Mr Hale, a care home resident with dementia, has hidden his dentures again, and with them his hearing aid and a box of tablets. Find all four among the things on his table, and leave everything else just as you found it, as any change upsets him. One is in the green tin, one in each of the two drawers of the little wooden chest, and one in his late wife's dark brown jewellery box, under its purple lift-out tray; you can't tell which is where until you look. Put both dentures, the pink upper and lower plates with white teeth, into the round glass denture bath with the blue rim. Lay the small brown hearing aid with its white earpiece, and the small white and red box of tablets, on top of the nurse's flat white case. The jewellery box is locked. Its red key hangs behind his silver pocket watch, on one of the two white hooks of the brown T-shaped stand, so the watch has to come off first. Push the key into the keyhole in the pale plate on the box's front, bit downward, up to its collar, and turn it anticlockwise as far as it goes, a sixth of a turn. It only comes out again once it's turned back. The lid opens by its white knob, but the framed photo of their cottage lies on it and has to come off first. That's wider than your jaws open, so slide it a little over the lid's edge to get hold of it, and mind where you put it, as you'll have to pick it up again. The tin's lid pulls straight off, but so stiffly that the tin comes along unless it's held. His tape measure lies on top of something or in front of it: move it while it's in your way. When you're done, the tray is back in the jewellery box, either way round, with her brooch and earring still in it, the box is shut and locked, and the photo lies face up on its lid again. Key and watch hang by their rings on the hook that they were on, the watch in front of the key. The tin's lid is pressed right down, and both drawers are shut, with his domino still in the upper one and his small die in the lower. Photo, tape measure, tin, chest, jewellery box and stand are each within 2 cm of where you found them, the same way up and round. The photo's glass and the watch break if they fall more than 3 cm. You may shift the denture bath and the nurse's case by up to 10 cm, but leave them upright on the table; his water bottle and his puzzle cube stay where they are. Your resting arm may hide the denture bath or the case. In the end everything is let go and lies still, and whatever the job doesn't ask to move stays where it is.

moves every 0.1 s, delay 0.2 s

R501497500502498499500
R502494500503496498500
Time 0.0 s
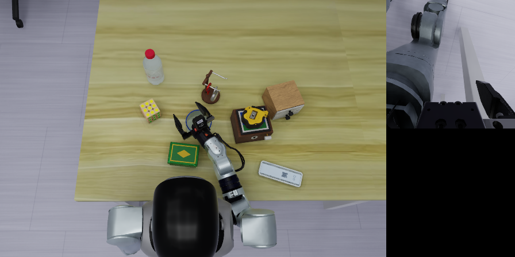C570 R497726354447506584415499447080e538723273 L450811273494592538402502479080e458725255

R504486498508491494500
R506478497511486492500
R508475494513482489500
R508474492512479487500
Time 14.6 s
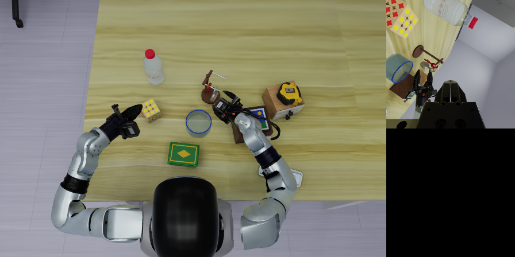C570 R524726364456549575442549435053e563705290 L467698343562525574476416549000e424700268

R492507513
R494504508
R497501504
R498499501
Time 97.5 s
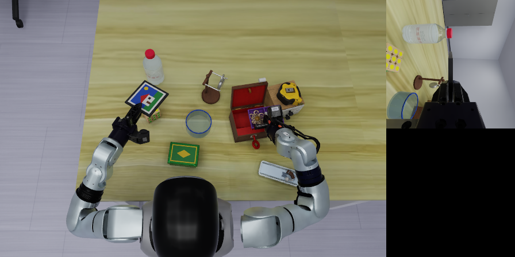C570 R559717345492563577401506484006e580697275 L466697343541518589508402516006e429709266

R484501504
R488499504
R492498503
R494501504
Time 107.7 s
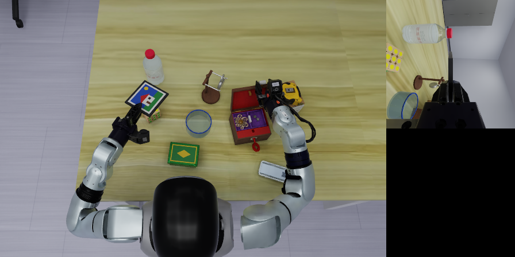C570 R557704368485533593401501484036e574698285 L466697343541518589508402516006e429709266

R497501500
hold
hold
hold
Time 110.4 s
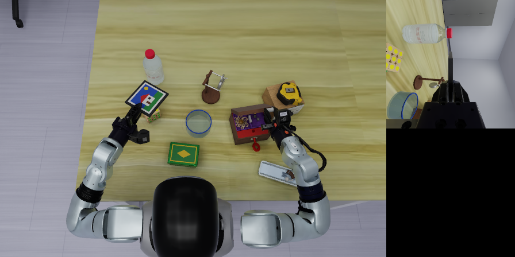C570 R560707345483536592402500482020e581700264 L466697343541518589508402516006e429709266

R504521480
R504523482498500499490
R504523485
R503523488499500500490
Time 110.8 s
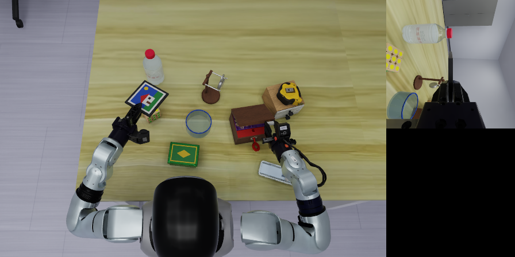C570 R561714337484539591401500483020e580702255 L466697343541518589508402516006e429709266

R503524489
R502527491
R502530492498500500490
R501520496
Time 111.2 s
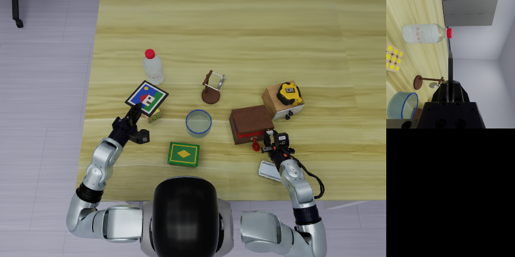C570 R562723332484540590402500483020e577704249 L466697343541518589508402516006e429709266

R500511497
R500504498
R500503498
R500502498
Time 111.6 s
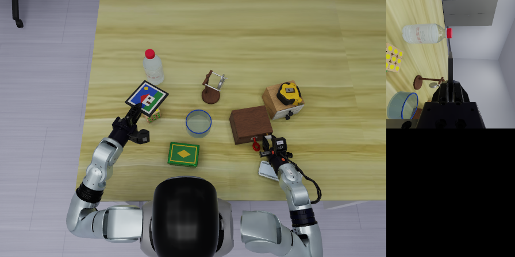C570 R562728332484541590402500482020e576706247 L466697343541518589508402516006e429709266

R500502498
R500502498
R500502498
R500502498
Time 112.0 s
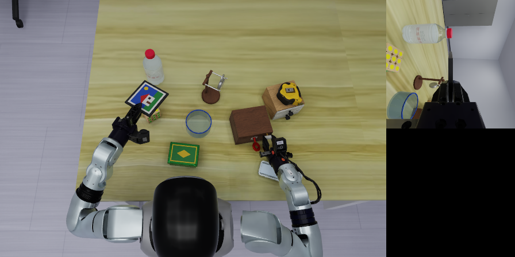C570 R562728331484541590402500482020e576706247 L466697343541518589508402516006e429709266

hold
hold
hold
hold
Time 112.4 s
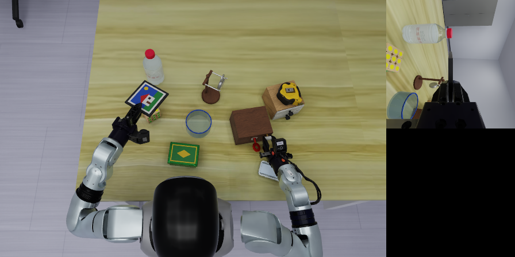C570 R563728331484541590402499483020e576706247 L466697343541518589508402516006e429710266

R500500500500500500517 L504501502500502499495
R500500500500500500517 L509501505501504498495
R501493495500500500513 L524503511502510496495
R502486489 L537505515502514495495
R503481486 L554509516501520495495
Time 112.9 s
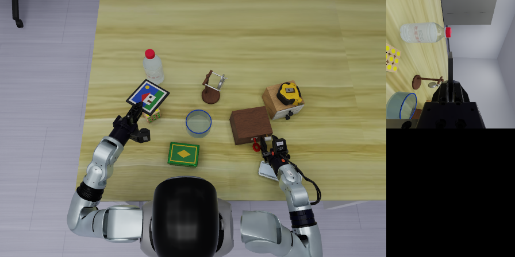C570 R563728330484542589401499483035e576705245 L469697345545515588507401513006e431710270

R503478487 L564513514500524497495
R502484493 L571516508499526499495
R501490498 L572519503498526502495
R501496501 L571521498498525504495
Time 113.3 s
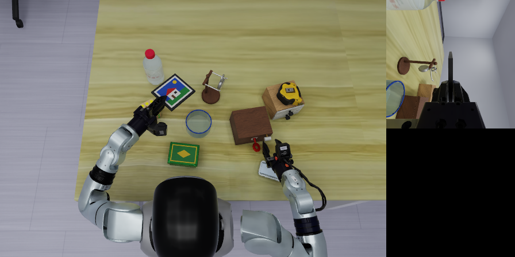C570 R563723325483542589402499482036e577702242 L490698350567510573503401510006e437711281

L569521495498525506495
L565522492498522507495
L562522491498520508495
L557522490499517508495
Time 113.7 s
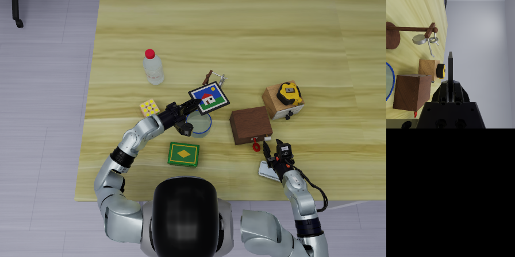C570 R563722325483541590402499482036e577702241 L512703349584513553510401509006e446710291

L554522491500516508495
L548520492500512507495
L543518493500509506495
L534513495501506504495
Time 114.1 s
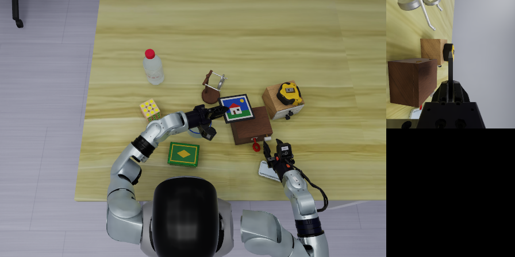C570 R563722325483541589402499482036e577701241 L534711344592522533521402507006e459707299

L527509497501504503495
L518505497501502502495
L513501498
L508502498
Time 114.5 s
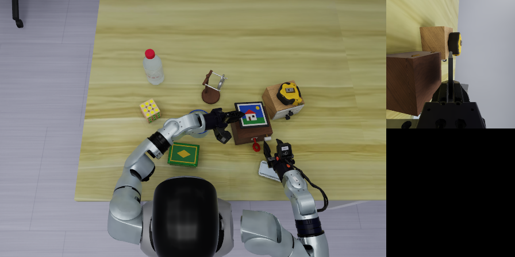C570 R563722325484542589402499482036e577701241 L544715343592526528525403506006e466705302

L506505499
L504507498
L504509497
L504509497
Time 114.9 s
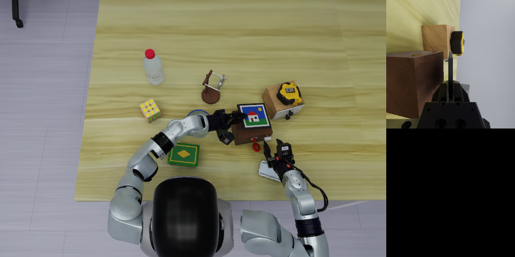C570 R563722325484542589402499482036e577701241 L545718343592526529526403505006e468705302

L504510497
L504506497
L504502497
L504499497
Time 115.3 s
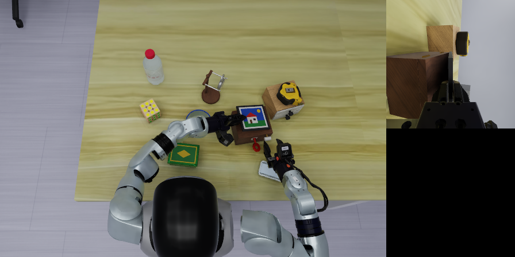C570 R563722325484542589402499482036e577701241 L545721343592526530525403505006e469705301

L504499496
L504499496
L504499496
L503499497
L503499498
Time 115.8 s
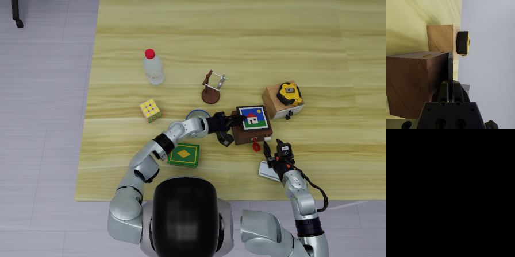C570 R563722325484542589402499482036e577701241 L545721343592525529525403505006e469705301

L502499499
hold
hold
hold
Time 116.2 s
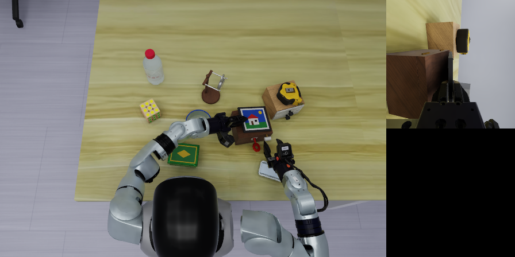C570 R563722325484542589402499482036e577701241 L546721342592526528525403505006e469705301

L500499500500500500514
L500499501500500500509
L500499501501500500506
hold
hold
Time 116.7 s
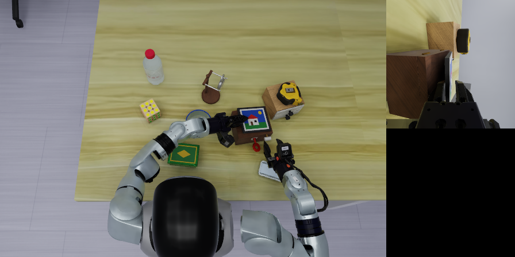C570 R563722325484542589402499482036e577701241 L546721342592526528526404504015e469705301

hold
L500501500498500506512
L500502500497500513512
L500501500496500517507
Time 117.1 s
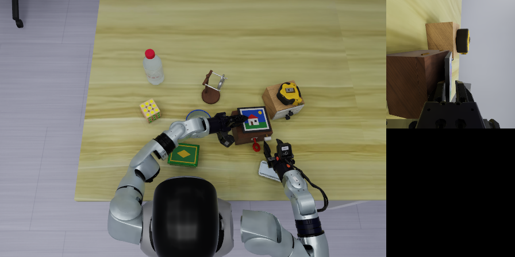C570 R563722325484542589402499482036e577701241 L546722342592527528527404504017e470704302

L500500500495499517500
R500498498500499498488 L500500500495499517500
R501496496501498496488 L499501501495499517500
R493496494501496490493 L498502502495499517500
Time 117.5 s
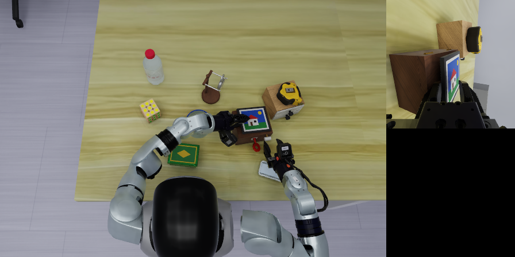C570 R564722325484542589402500482032e577701241 L546722342583549526549413506026e472700304

R485497493501495486500 L496504502494498518500
R479500493501497484500 L492503501495498511500
R477505492501498485500 L488502500497498505500
R479505493502500485500 L487500498
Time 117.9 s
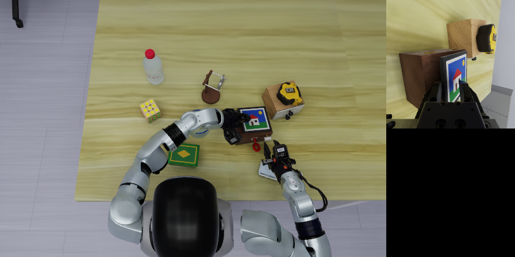C570 R560721323486543589403513479025e578700241 L545723342571566524566425508026e475696305

R481504494502501486500 L488498497
R483502494503502486500e503502513 L488497497
R485501494504502487500e510490519 L488497497
R487500494504503487500 L492492498
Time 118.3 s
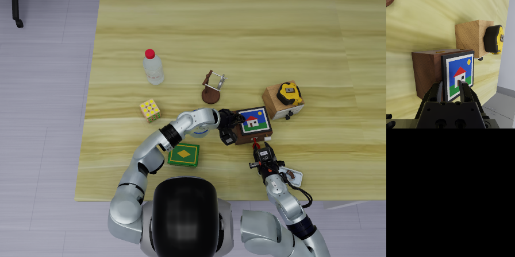C570 R554721322495542591407530481025e579699246 L541723341570567525567426509026e472697305

R488499495505503489500 L495486499
R490503492503504490500 L497487501497499497475
R493508490502505490500 L498489502497498496474
R496513489499505488500 L502490504492496492487
